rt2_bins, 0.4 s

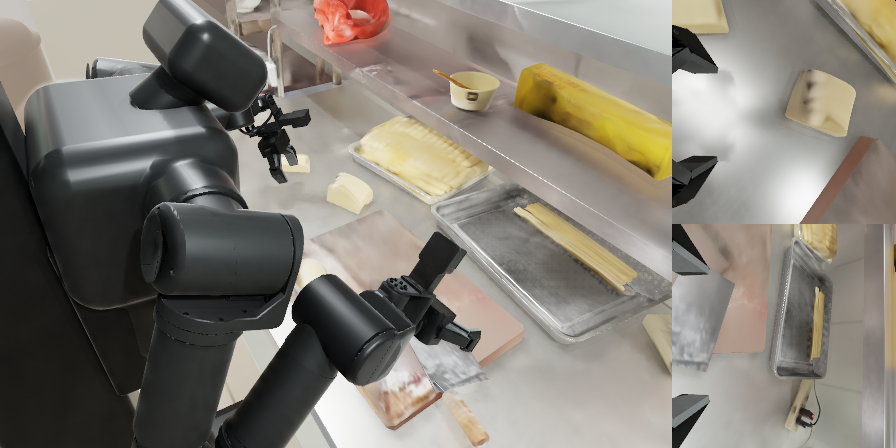R 356 -216 192, 79 15 -59, 17 -99 -1, 107. L 361 472 71, 27 -26 -93, -69 -73 0, 85. Camera -68 -596 818, 37 68 -63, 88 -47 0

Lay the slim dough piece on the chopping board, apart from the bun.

0 128 128 128 128 128 128 0 139 163 126 128 128 146 53
